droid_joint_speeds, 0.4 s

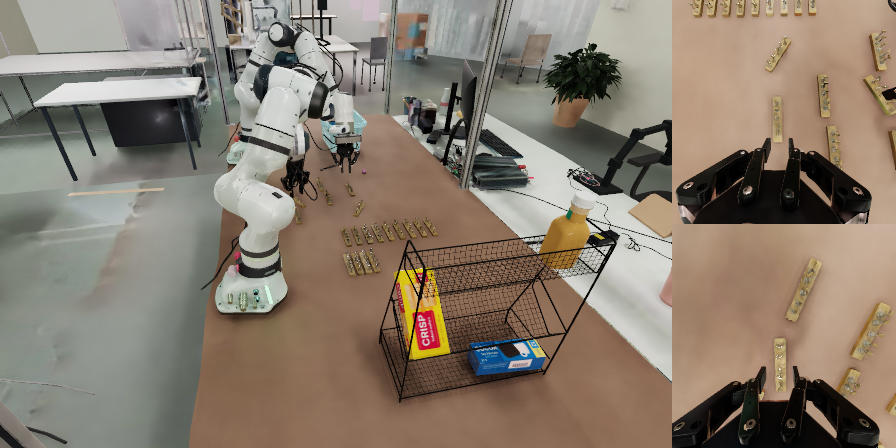R joints 42 31 31 -119 -27 144 -24, 167 37 49, 0 0 -100, 90 43 0, 46. L joints 13 28 -49 -133 18 159 44, 421 145 85, -1 -29 -96, -100 2 1, 34. Camera 41 -1402 865, 17 81 -57, 98 -21 0

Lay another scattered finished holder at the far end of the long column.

[0.04, 0.08, -0.05, 0.02, -0.06, 0.06, 0.04, 0.48, 0.00, 0.00, 0.00, 0.00, 0.00, 0.00, 0.00, 0.62]
